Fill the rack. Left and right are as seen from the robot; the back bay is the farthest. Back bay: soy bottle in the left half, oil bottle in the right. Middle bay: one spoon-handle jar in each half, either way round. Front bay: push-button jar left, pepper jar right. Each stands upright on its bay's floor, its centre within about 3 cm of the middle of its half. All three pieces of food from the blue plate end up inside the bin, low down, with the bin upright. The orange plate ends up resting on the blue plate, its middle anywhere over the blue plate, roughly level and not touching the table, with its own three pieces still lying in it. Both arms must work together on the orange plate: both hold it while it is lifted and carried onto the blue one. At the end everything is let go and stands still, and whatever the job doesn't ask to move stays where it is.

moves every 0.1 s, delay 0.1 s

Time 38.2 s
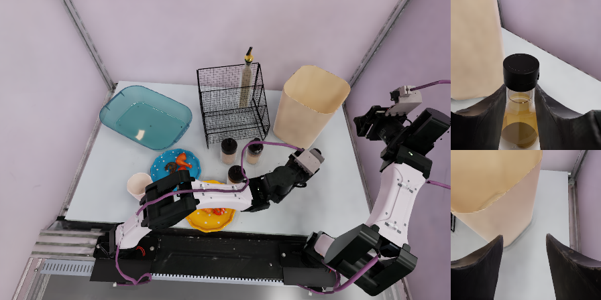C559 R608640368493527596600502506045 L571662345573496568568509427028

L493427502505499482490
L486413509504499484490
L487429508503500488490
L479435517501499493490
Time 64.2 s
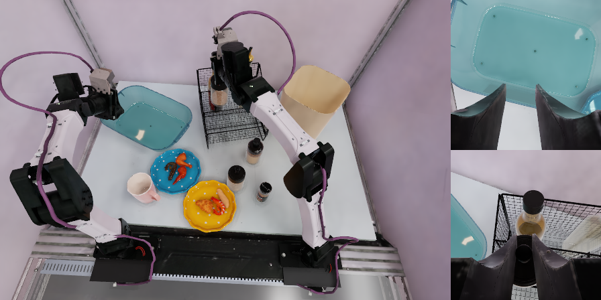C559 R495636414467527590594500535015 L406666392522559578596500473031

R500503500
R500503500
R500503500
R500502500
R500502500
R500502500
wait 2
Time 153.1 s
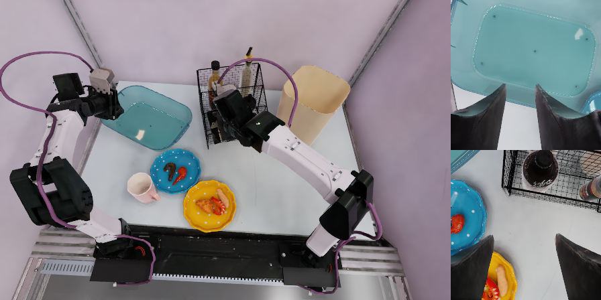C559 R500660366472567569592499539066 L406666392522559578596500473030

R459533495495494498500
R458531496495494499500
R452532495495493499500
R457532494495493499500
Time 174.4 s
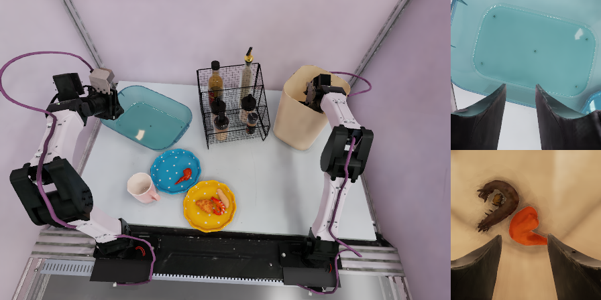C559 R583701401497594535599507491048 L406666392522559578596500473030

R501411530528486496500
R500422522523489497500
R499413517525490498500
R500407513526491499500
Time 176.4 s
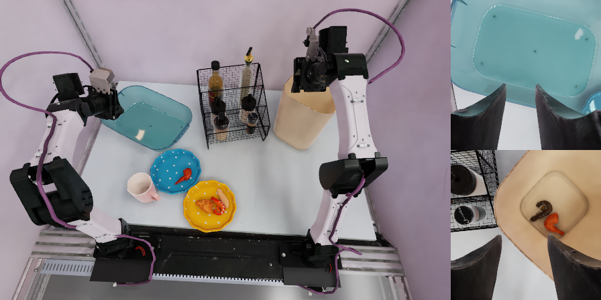C559 R562642398491572569599503510048 L406666392522559578596500473030

R465491474503502500500
R470488480505501501500
R469486485508501501500
R470488487510502502500
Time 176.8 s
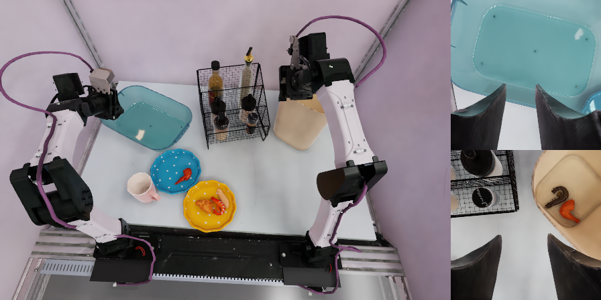C559 R552645390491576565599502512048 L406666392522559578596500473030

R466491485510502502500
R469488489510502503500
R468488491512502503505
R470492493512502503505
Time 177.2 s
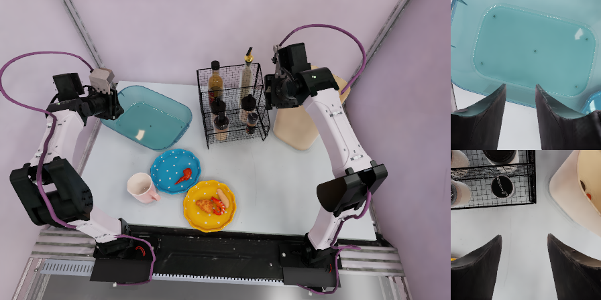C559 R541648385491576565599501513049 L406666392522559578596500473030

R467498489512502503500
R471493492511501504500
R470493493511502504500
R471493494511503504500
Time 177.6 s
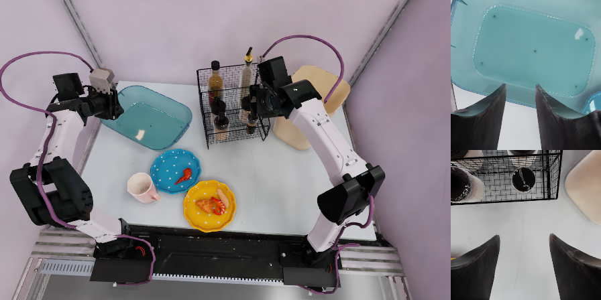C559 R531653380490574566599500515053 L406666392522559578596500473030

R466498490510502504500
R471496490509502504500
R472496491508502504500
R472497491507503504500
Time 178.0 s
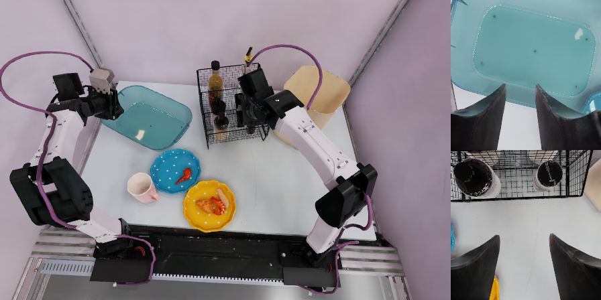C559 R521657376490573567599499516053 L406666392522559578596500473030

R468503489506502503500
R472504490504501503500
R471510491502501502500
R471516492500502501500
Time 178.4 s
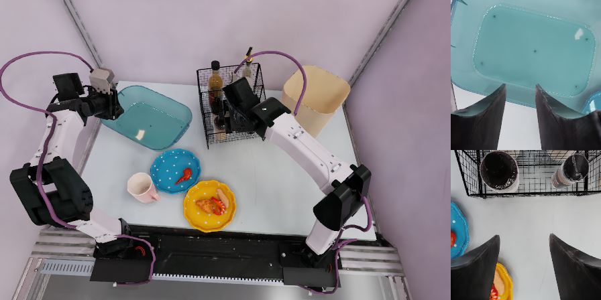C559 R512658371488572569598500518053 L406666392522559578596500473030

R466522490499502500500
R470517491
R470513490500501501500
R470509490500502502500
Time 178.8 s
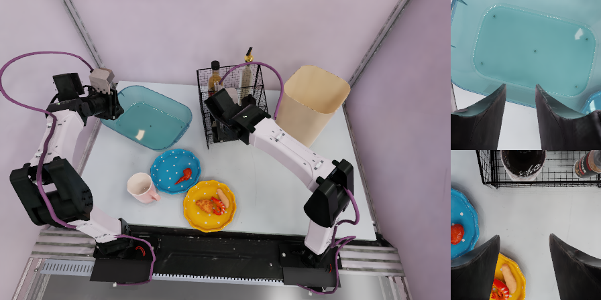C559 R502667367489575565598498519053 L406666392522559578596500473030

R466511488499502502500
R471509489499501501500
R472512487497501500500
R473512487497501500500
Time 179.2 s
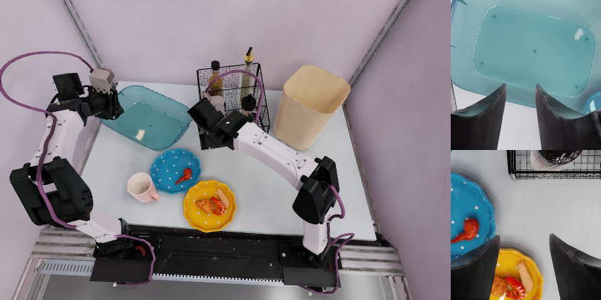C559 R492672363488578562598499520053 L406666392522559578596500473030

R468513486496501500500
R474512487497501500500
R473514485495500499500
R473515483494500499500
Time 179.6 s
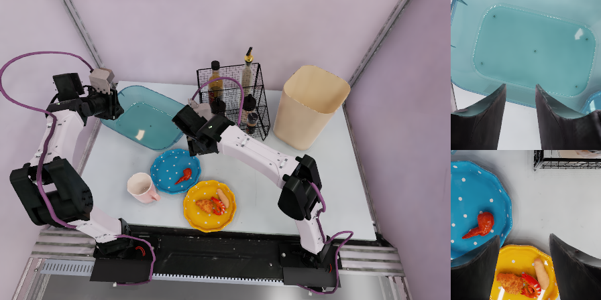C559 R483678359489581557598498521053 L406666392522559578596500473030

R467516482493500499500
R473514482494499500500
R476518481493499499500
R482518483493499499500
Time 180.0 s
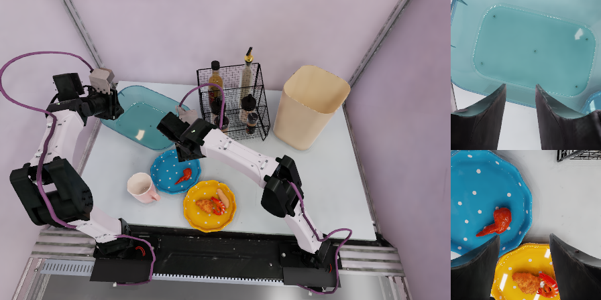C559 R474684356490584553597497522053 L406666392522559578596500473030

R481515488494500501500
R482515488494499501500
R485513487494499500500
R486508489496499501500
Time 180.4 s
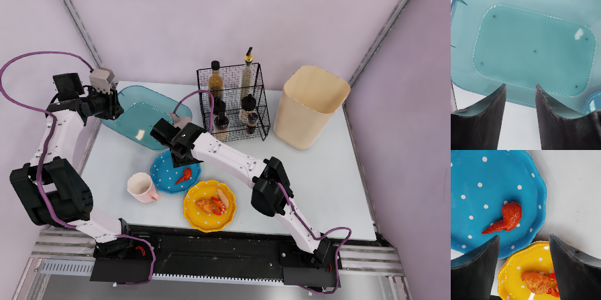C559 R470690353491587548597497523053 L406666392522559578596500473030

R490506491497499501500
R494506493
R495505496
R495507497
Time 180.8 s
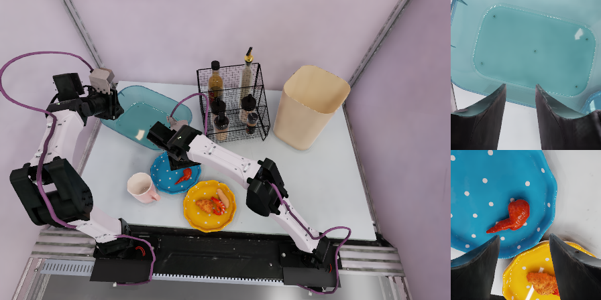C559 R468693352492589546597497523053 L406666392522559578596500473030

R494510497
R494512497
R495511497
R495509497
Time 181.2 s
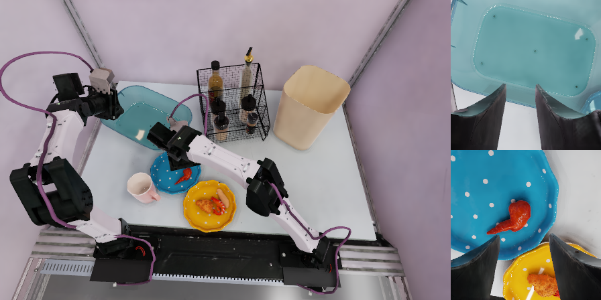C559 R467694352491589546597497523053 L406666392522559578596500473030

R495507497
R495506497
R496506497
R496506496
R497505497
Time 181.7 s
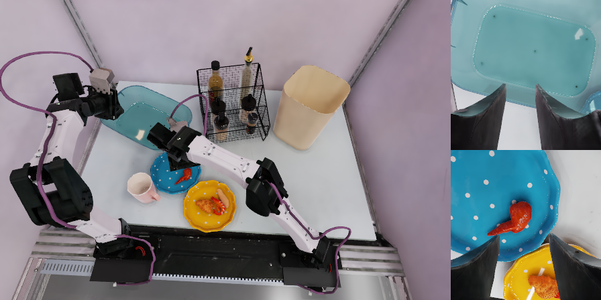C559 R467695352491589546597498523053 L406666392522559578596500473030

R497504497
R498501498
hold
hold
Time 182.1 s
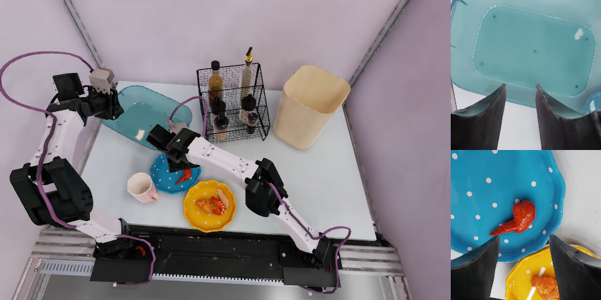C559 R466696351490589545597499524053 L406666392522559578596500473030

hold
R500498501
R500498501
R500498501
R500498501
R500498501
R500498501
R500503503
R499508505
R498518508
R498526511
R499530511
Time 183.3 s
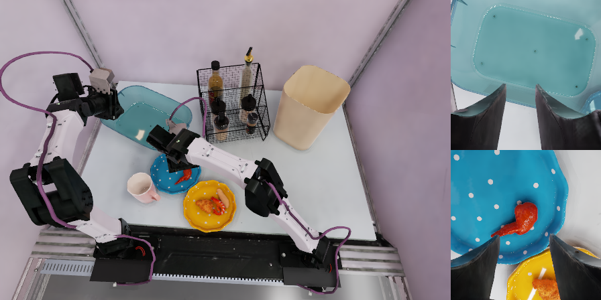C559 R465697351489589545597499524053 L406666392522559578596500473030

R500529509
R501524509
R501519509
R502516509
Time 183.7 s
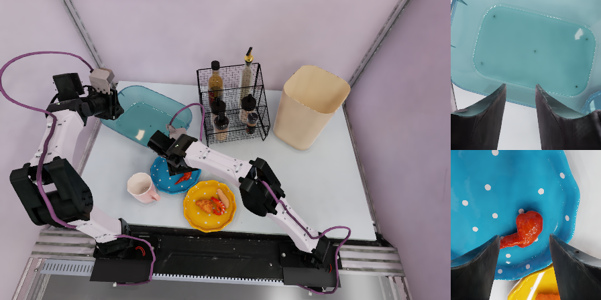C559 R464705352490589545597499524053 L406666392522559578596500473030

R503513509
R504514508
R505515508
R505516508
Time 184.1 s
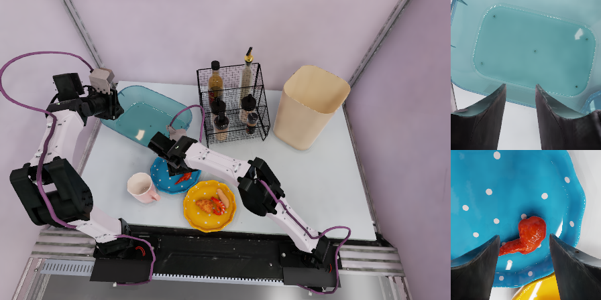C559 R463707353489589545597500524053 L406666392522559578596500473030

R506517508
R505514508
R506510507
R506508506
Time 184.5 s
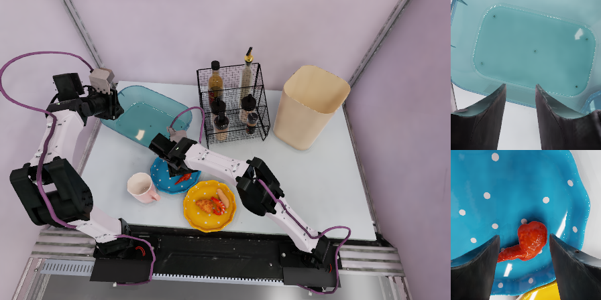C559 R463709353489589545597500524053 L406666392522559578596500473030

R506507506
R506507506
R506506506
R506506505
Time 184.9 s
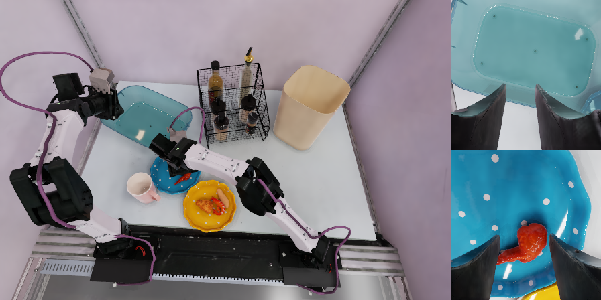C559 R463710354489589545597500524053 L406666392522559578596500473030

R504505503
R502503501
hold
hold
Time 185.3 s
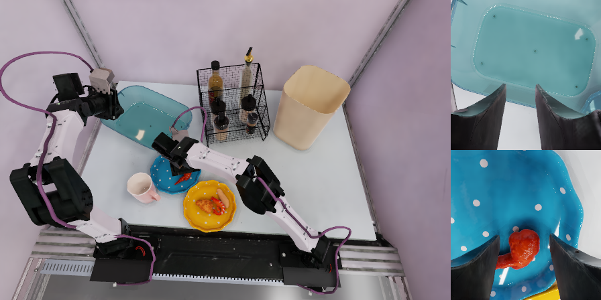C559 R465711355490589545597499524053 L406666392522559578596500473030

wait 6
R499500499
R499502499
R500502500500500500460
R500502500500501500460
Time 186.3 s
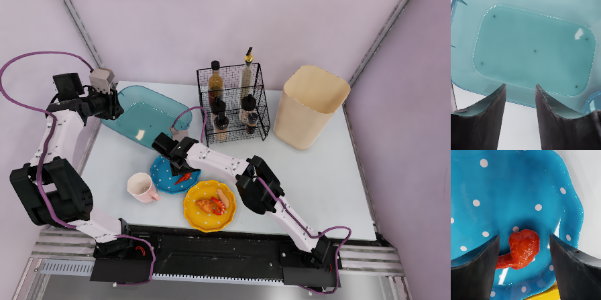C559 R465711355490589545597499524047 L406666392522559578596500473030

R500502500500501500460
R500502500500500500468
R500502500500500500468
R500502500500500500468
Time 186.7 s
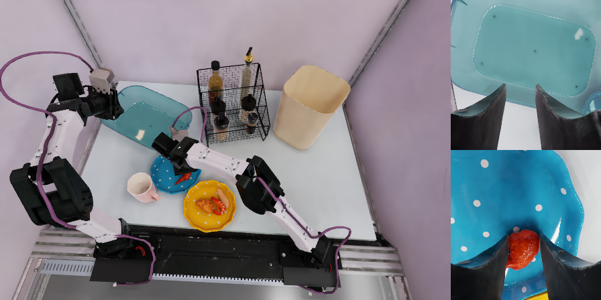C559 R465711355490589545597499524032 L406666392522559578596500473030

R500493500
R500485500
R504468501
R507451502499500500490
R520450505498500500490
R534456508496500499490
